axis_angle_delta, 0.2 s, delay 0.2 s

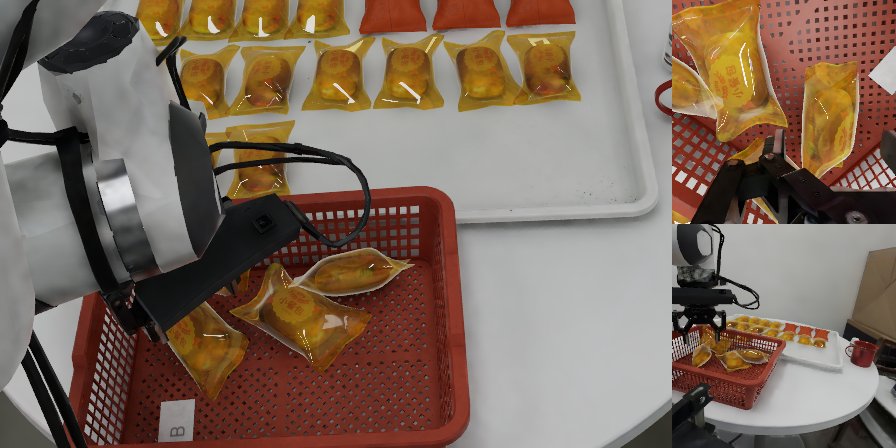R 413 118 74, 5 2 -100, -76 65 -3, 74. Camera -97 -209 855, 61 21 -76, 19 -97 -12

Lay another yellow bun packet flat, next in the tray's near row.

position: 0.0 0.6 -5.2; rotation: -0.20 0.97 0.15 2.1; gripper: 3.4
